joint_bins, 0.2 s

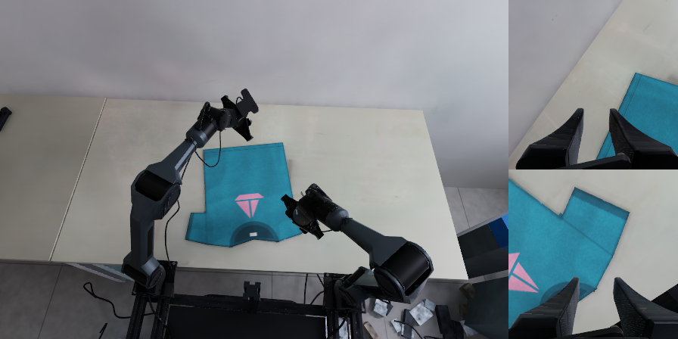R joints 42 83 -44 -2 51 87, 191 -144 107, 10 4 -99, -70 -70 -11, 38. L joints -24 121 -105 -7 38 38, 513 47 206, 59 -34 -73, -75 -57 -34, 31. Camera -127 -18 1044, 47 3 -88, 7 -100 1

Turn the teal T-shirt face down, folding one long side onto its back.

131 136 124 129 131 136 97 126 141 117 127 130 133 78
